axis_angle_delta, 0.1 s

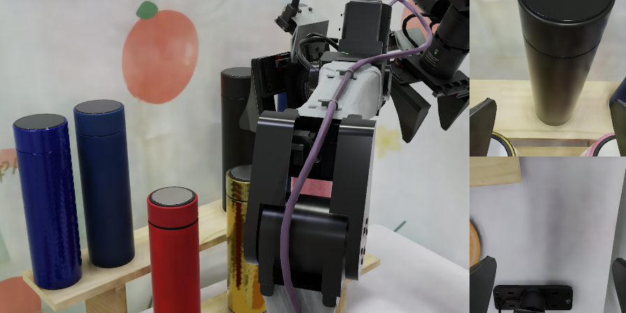R 278 -275 306, 45 -1 -89, 0 -100 1, 87. L 357 -20 355, 97 8 -21, 9 -100 2, 86. Camera -326 531 631, 76 -54 -36, -58 -81 0

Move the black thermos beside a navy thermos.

right position: 0.0 0.0 0.0
left position: 0.6 -0.6 0.2; rotation: 0.91 -0.07 -0.42 0.5; gripper: 8.6
